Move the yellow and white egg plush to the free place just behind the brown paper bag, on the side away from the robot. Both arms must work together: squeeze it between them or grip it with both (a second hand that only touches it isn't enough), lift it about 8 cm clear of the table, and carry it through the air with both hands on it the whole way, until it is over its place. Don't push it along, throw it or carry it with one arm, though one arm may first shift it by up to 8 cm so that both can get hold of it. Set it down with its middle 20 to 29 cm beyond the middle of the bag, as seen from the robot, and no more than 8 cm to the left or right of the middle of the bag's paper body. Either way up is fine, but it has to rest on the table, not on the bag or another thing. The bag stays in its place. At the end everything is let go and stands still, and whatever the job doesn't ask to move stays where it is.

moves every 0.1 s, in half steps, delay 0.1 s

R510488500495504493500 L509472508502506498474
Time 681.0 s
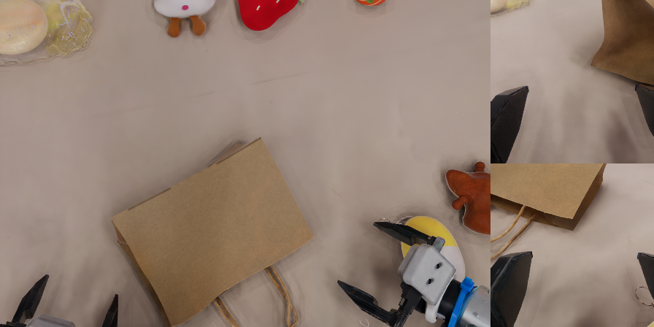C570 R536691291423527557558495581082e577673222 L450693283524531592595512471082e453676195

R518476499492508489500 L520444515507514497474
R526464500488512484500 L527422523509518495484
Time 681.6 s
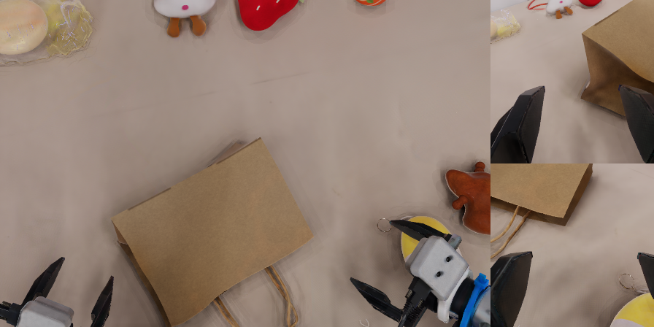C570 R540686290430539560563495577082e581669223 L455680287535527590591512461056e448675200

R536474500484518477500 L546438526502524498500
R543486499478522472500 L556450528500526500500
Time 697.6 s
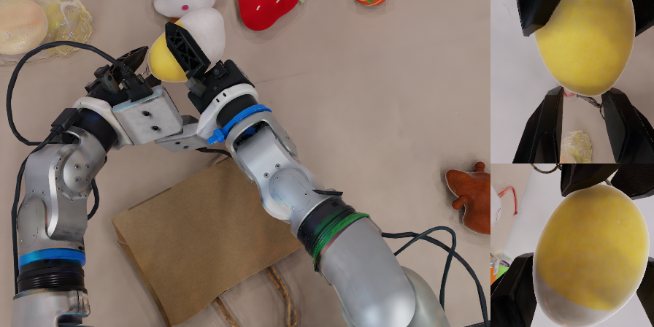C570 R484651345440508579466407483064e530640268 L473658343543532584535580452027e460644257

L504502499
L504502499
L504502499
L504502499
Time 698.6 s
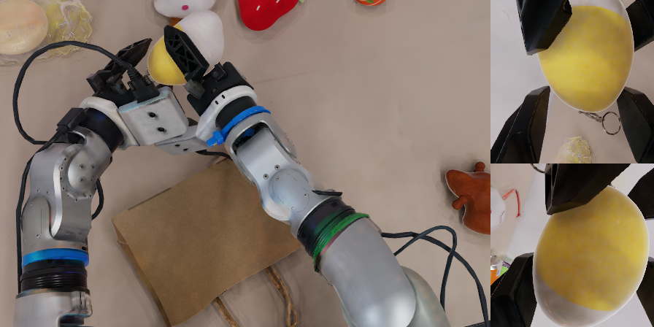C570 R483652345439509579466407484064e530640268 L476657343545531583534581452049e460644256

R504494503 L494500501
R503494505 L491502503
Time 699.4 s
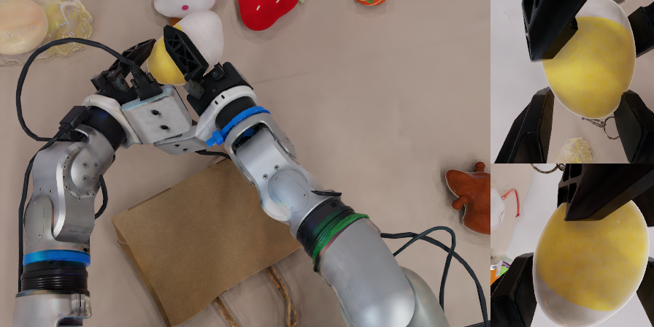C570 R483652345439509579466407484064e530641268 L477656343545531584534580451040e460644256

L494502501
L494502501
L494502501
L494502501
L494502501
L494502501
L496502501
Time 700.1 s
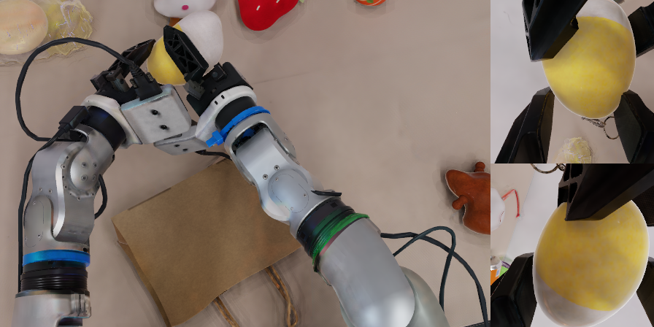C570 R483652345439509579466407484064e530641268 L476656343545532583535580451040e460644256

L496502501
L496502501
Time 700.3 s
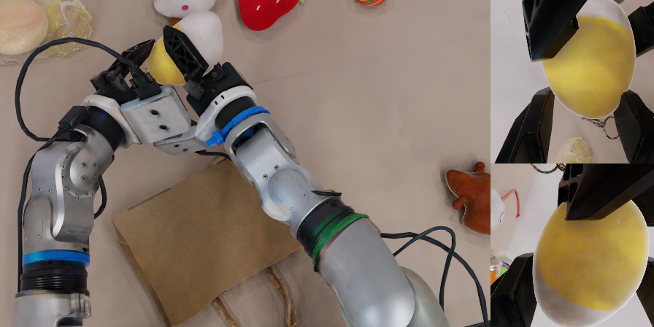C570 R483652345439509579466407484064e530641268 L476656343545532583534580451040e460644256

hold
R500498502500500500516
R500498502500500500516
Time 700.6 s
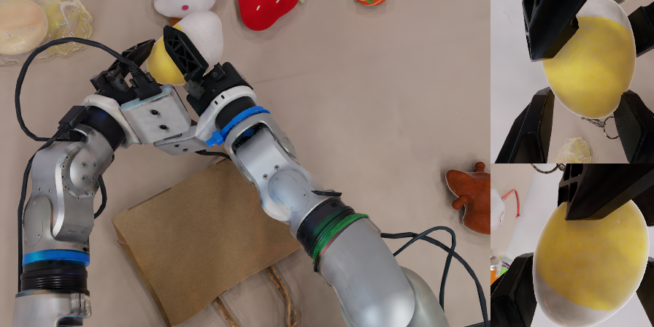C570 R483652345439509579466407484064e530640268 L476656343545532583535580451040e460644256

R500498500500500500514
R504504501 L506498499
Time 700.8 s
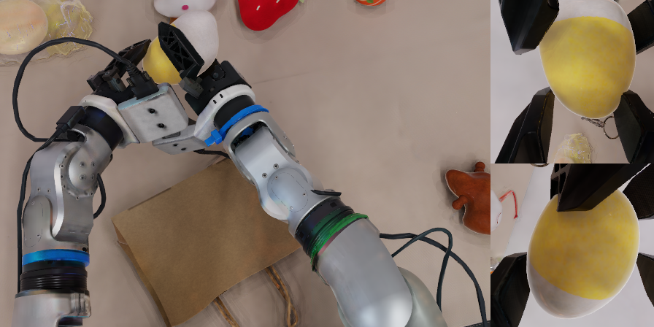C570 R483651345438508578466407483078e530640268 L475657343543532584536580451040e460644256

R504506501 L506498499
R504506503 L504498499
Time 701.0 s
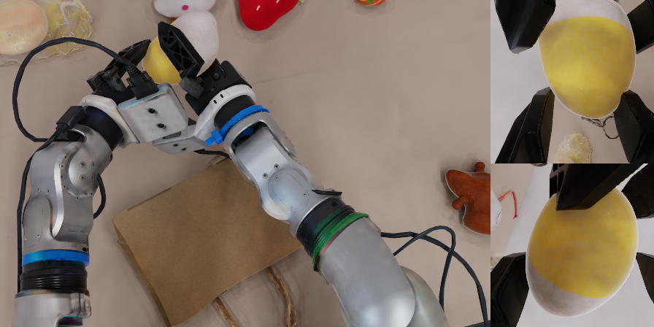C570 R482651345438508578467407483079e530640268 L475657343543532584535580451040e460644256

R504504503 L506498499
R522502479 L504498499
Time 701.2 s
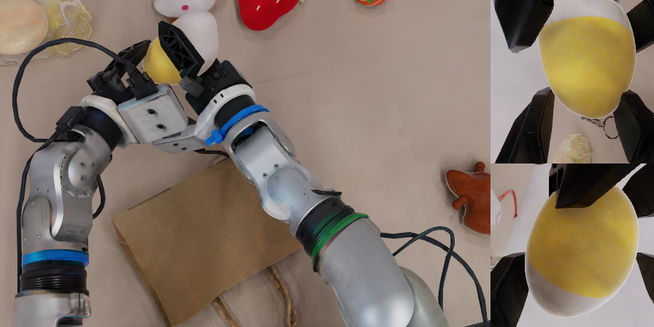C570 R483651345439508579466407483079e530640268 L475657343544532584535580451040e460644256

R540500454 L504498499
R545498436
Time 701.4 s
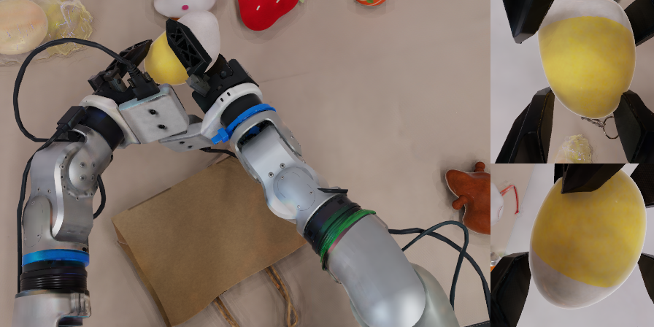C570 R487651345441508580466407484079e535639270 L476657343544532584535580451040e460644256

R523504421498492502500 L496502499
R536500429 L494504501
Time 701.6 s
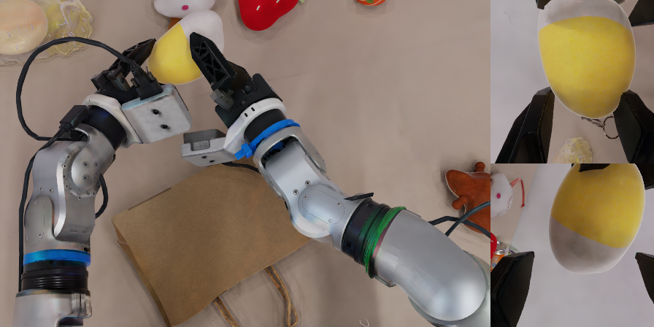C570 R492651339441509580465407485079e546636271 L476656343545532584534580451040e460644256

R543498436 L496502499
R543504436493496507500 L498504500495492493490
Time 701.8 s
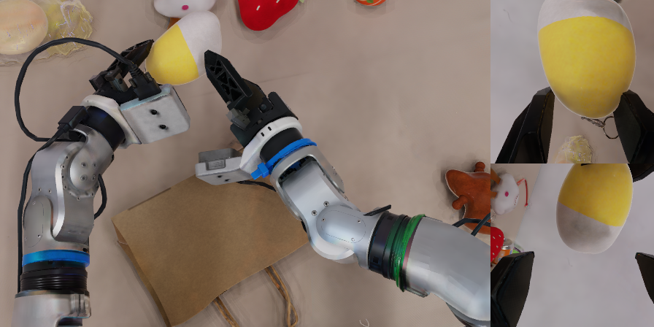C570 R496651334441510580466407486079e552634270 L476657343544532584535580451040e459644256

R547506437488496514500 L502502500492486485490
R546506443485498516500 L498504500489482480490
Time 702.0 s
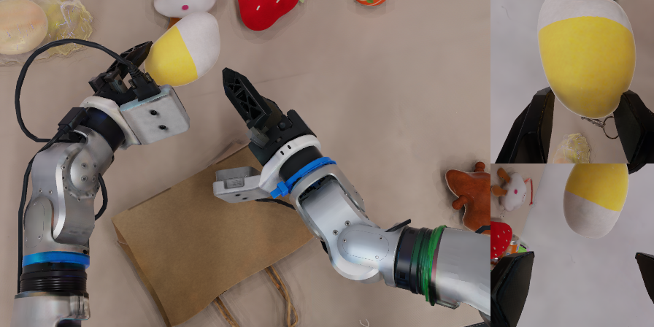C570 R502652329440511580466407488079e559633269 L476658343543533584536579450040e459645256

R542506444480496523500 L496504501488476476490
R543508446473496526500 L494508499484474473490
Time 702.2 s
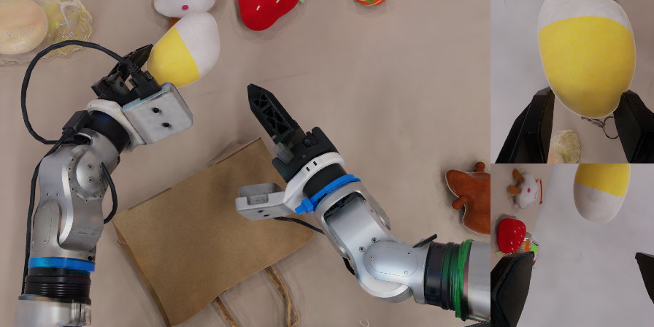C570 R507654325441513579470405493079e565633266 L475659342540534585544575450040e458647255

R545512451469496529500 L494516499483470469490
R534512451468494531500 L496522499481470468490
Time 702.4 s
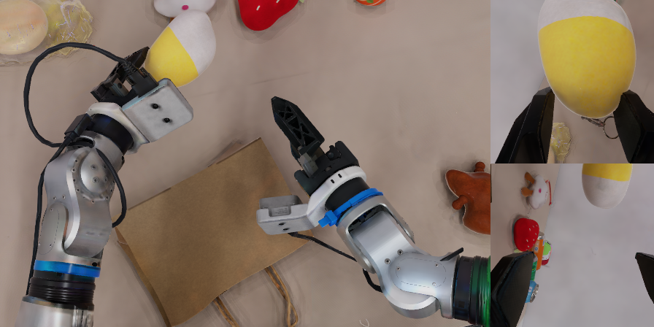C570 R513656322441516579477403502079e570633263 L475660342535535587553569450040e457649254

R529514458468494531500 L496526497481470468490
R530514464470496532500 L492530497481470468490
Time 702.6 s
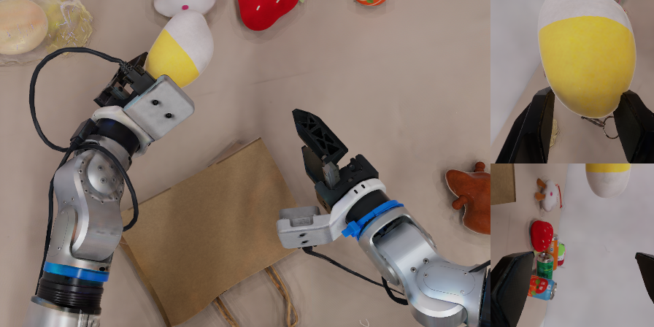C570 R518658318440519578484402512079e575633259 L474663342531537588563561452040e458650254

R510504475482494523500 L490534496481470468490
R496496485491496515500 L492536497481470470490
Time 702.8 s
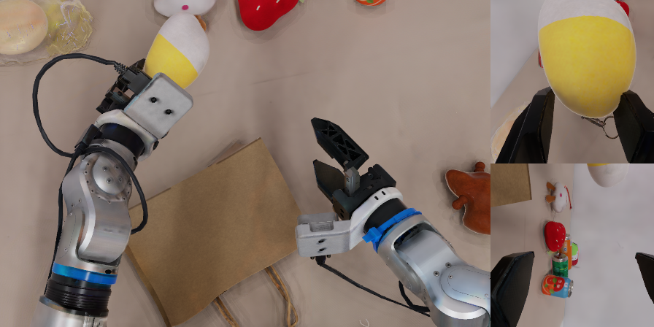C570 R521660316439521576492402521079e579632256 L474666341527540588572552455040e459651254

R487490492499496506500 L492538497481470470490
R493492495 L490540496481470470490
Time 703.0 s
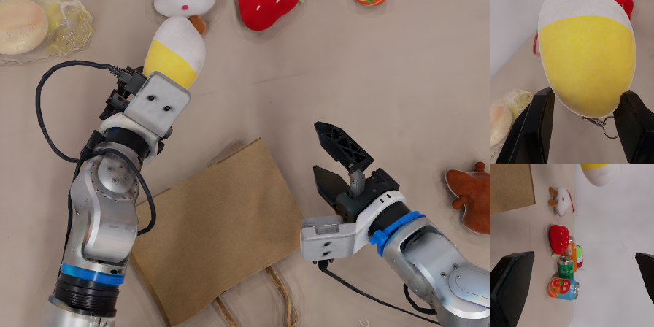C570 R521661315437521575495403523079e579632255 L473669341522543588580543459039e461652254

R494494497 L491544494481470470490
R494494497 L489546494481470470490
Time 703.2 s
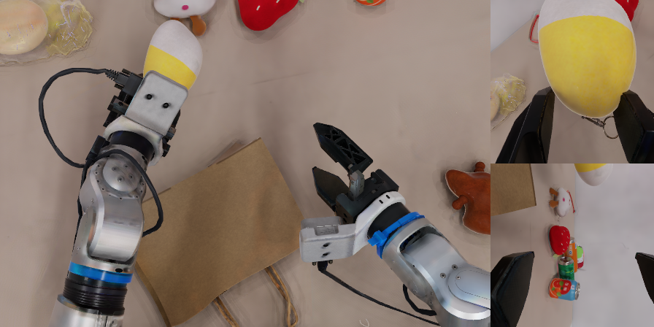C570 R521660315437521575495403523079e579632255 L473673341519546587587534464039e462653255

R496494497 L489552494481470470490
R496496497 L489554494481470470490
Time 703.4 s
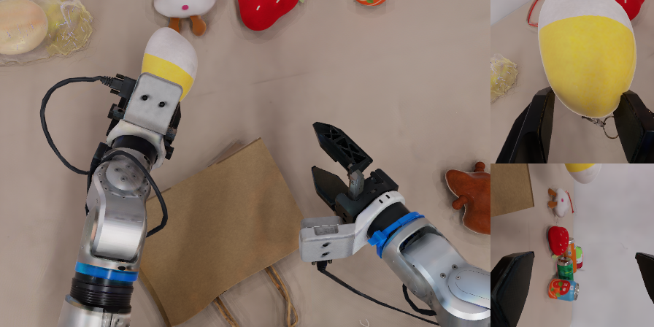C570 R521660315437520575495403523079e579632255 L472677340515549586592524470039e464654255

L491556494482474473490
L495548495485478477490
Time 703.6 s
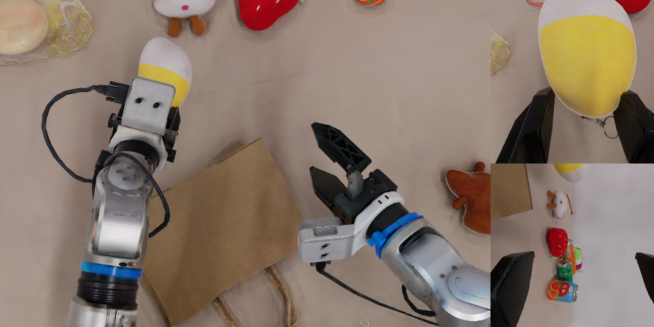C570 R520660314436520575496403522079e579632255 L471682339512553584596514477039e466654255

L496536497488484484490
L500520500494490489490
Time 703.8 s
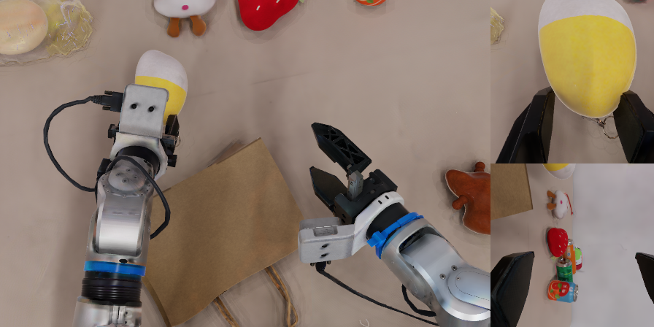C570 R520660314436520575496403523079e579633255 L470687338510557582598507483039e467654256

L500514502495492491490
L502512502497492493490
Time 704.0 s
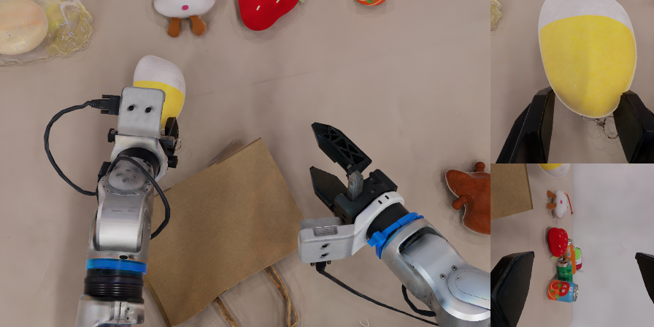C570 R520660314437520575496403522079e579633255 L470690337509559580599503487039e468654256

L504512503499494494490
L504512501499494494490
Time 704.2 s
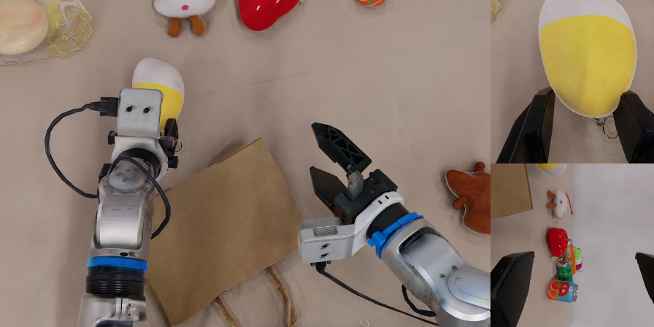C570 R520660314436520575496403522079e579633255 L470691337508560580599501489039e469653257

L504510503499494494490
L504510503497494493490
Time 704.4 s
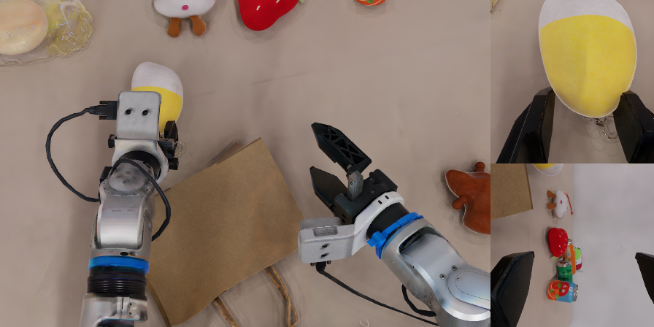C570 R520660314436520575496403522079e579633255 L470693337508561579600498491039e469653257

L504506503
hold
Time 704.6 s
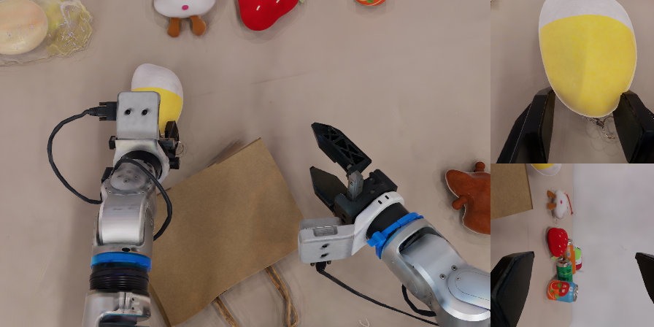C570 R520660314436520575496403522079e579633255 L469694337507562579600496494039e470651257

L504498503
L506496503
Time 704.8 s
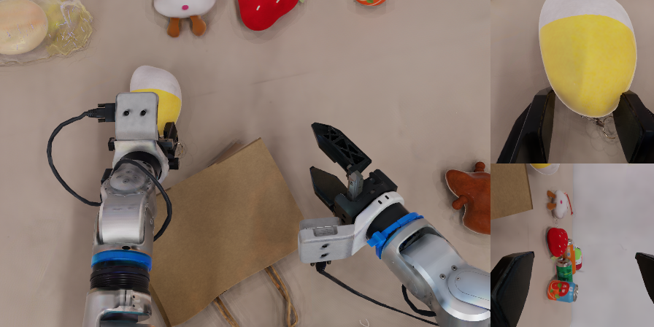C570 R520660314436520575496403522079e579633255 L469694337507562578600496495039e471650258

L506496503
L505492505
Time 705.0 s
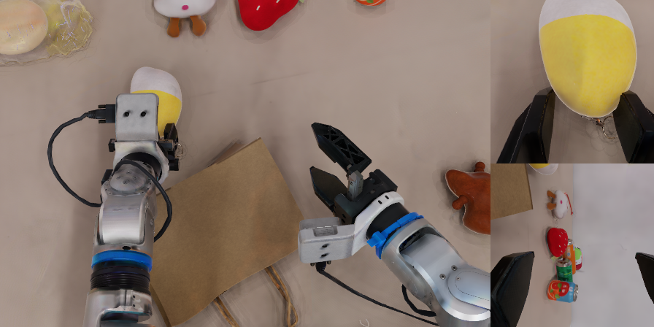C570 R520660314436520575496403522079e579633255 L469695337507562578600496495039e471650258

L504494503
hold
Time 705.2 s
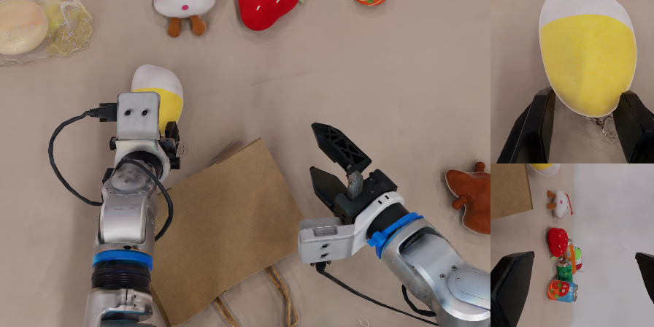C570 R520660314436520575496403522079e579633255 L470694337507561579600496494039e471650258

hold
L496506497
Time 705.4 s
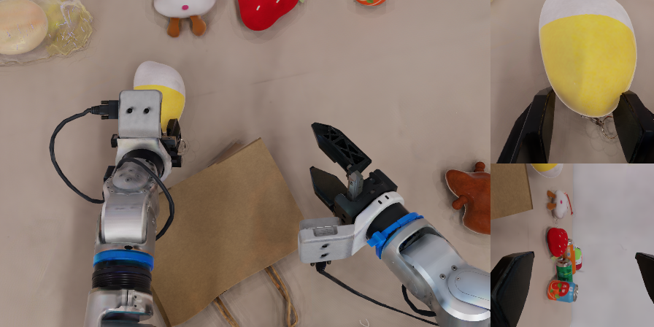C570 R520660314436520575496403522079e579633255 L470693338508560579600496493039e471650258

L496506497
L496504497
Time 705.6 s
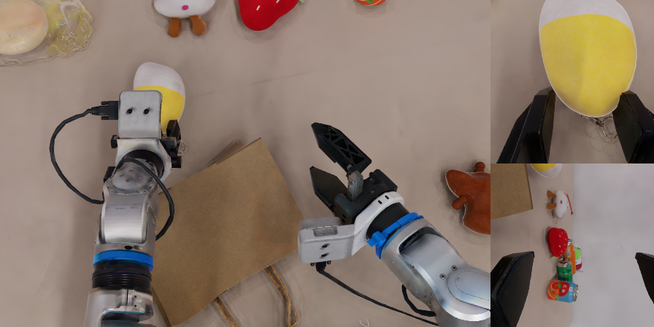C570 R520660314436520575496403522079e579633255 L470694337507561579600496494038e471650258

L502494502
L500494502
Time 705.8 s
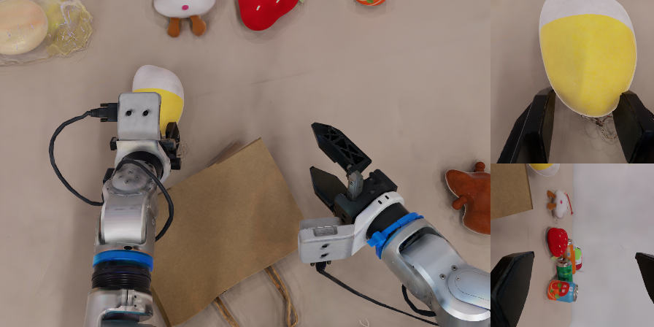C570 R520660314436520575496403522079e579633255 L470694337507561579600496494038e471650258

hold
L496504497
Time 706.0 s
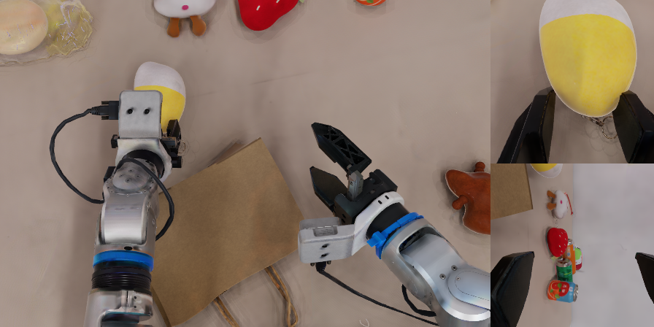C570 R520660314436520575496403522079e579633255 L470693337508561579600496493038e471651258

hold
hold
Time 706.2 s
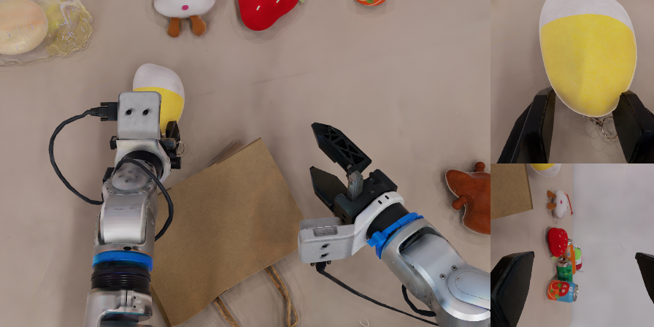C570 R520660314436520575496403522079e579633255 L470694337507561579600496493038e471651258

hold
hold
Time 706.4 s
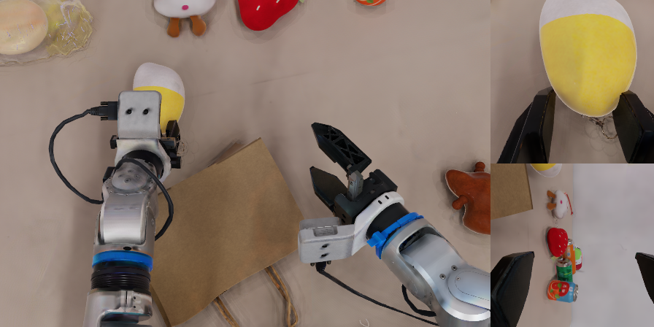C570 R520660314436520575496403522079e579633255 L470693337508561579600496493038e471651258

hold
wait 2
L500500500500500500518
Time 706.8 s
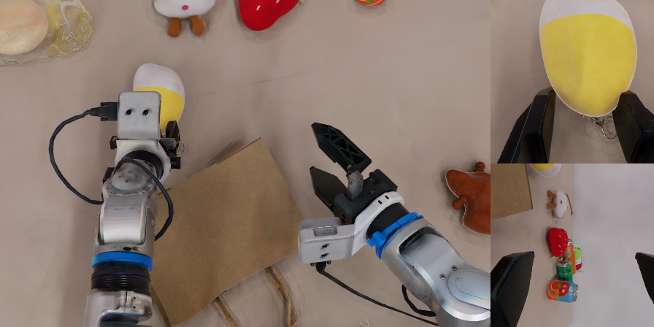C570 R520660314436520575496403522079e579633255 L470694337508561579600496493038e470651258

L500500500500500500518
L500500500500500500515
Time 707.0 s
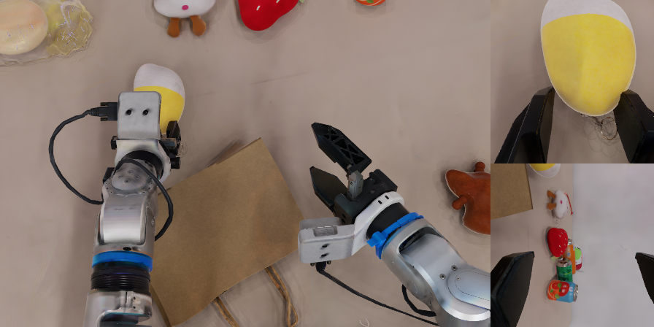C570 R520660314436520575496403522079e579633255 L470694337507561579600496494047e470651258

hold
hold
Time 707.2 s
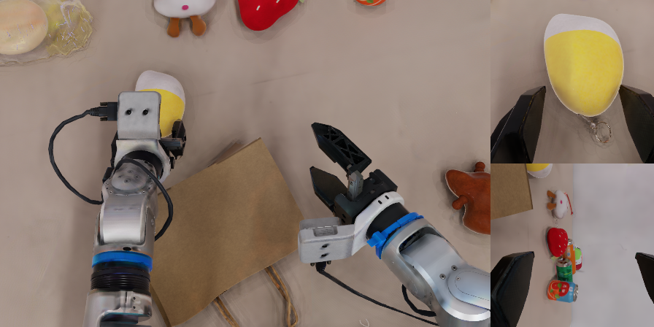C570 R520660314436520575496403522079e579633255 L470694337507561579600496494055e470651258

hold
hold
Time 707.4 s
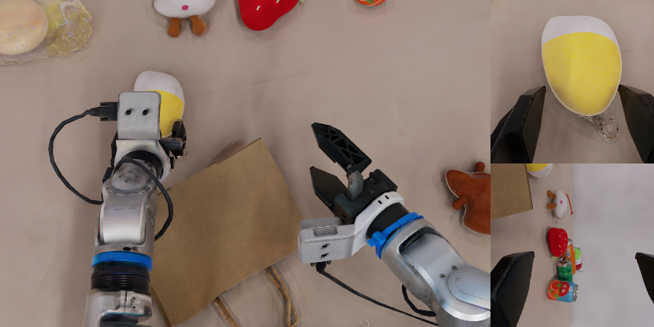C570 R520660314436520575496403522079e579633255 L470694337507561579600496494055e470651258

L500476488
L500452476
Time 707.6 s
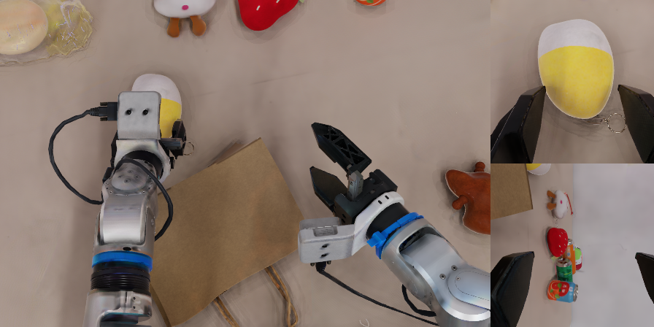C570 R520660314436520575496403522079e579633255 L470694337507561579600496494055e470652257

L501420460504504501500
L502404450506506501500
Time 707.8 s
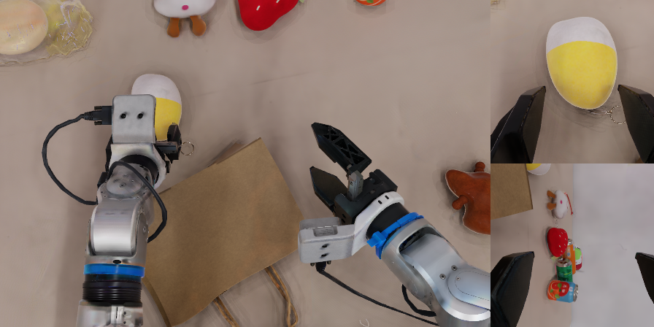C570 R520660314436520575496403522079e579633255 L469690334506562578600497494055e467656255

L488406437511510508500
L479410430516514513500
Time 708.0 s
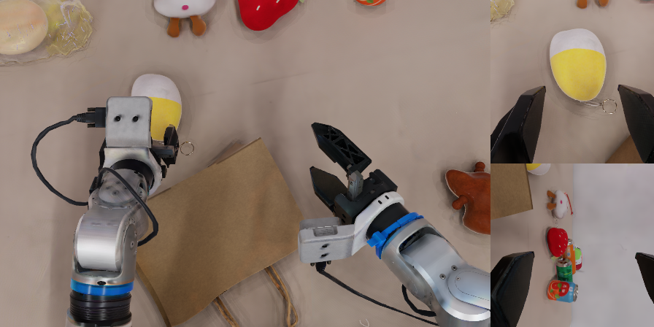C570 R520660314436520575496403522079e579633255 L468682330507560580600498493055e463659252

L470420426523518518500
L466426425527520521500
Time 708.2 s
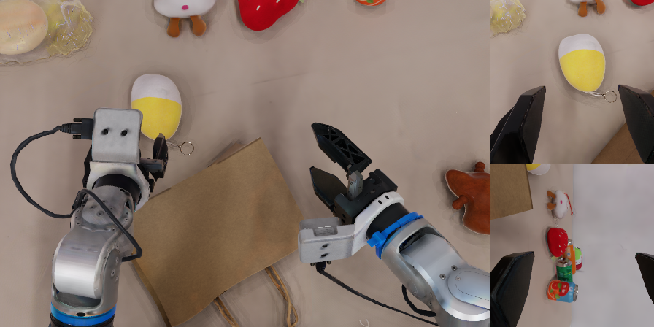C570 R520660314437520575496403522079e579633255 L466675324507556582599504489055e459662249

L480452452520514511500
L495474479510508504500
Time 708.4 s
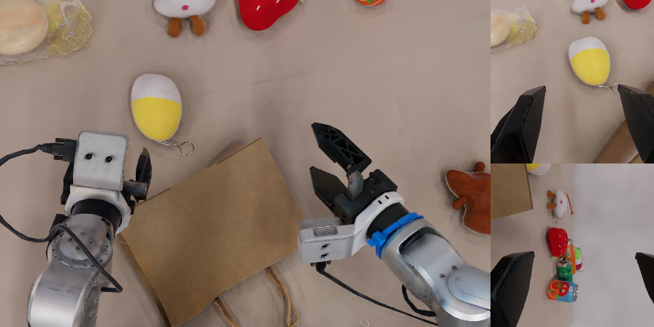C570 R520660314436520575496403522079e579633255 L462670318508551586598512484055e454663245

L503492496
L494500499
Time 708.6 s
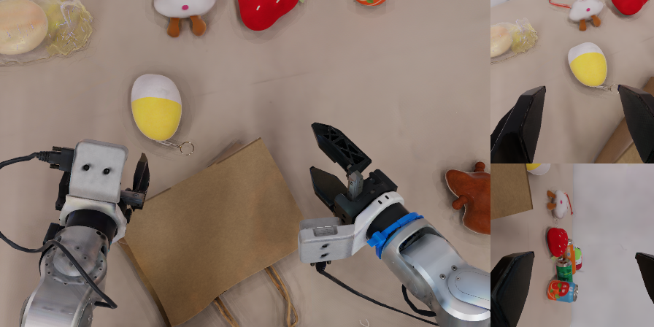C570 R520660314436520575496403522079e579633255 L463668317511549587597513481055e452663244

L494498499
L494498501
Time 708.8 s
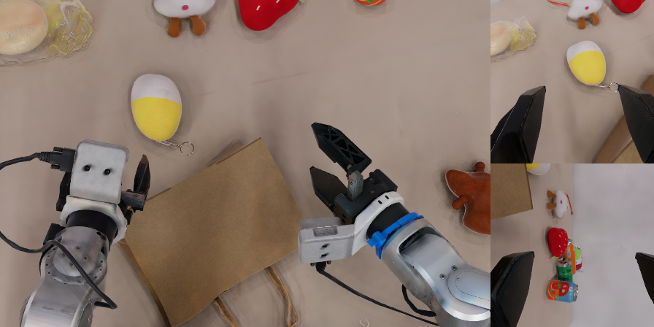C570 R520660314437520575496403522079e579633255 L463668316511549586597513480055e452663244

L494498501
hold
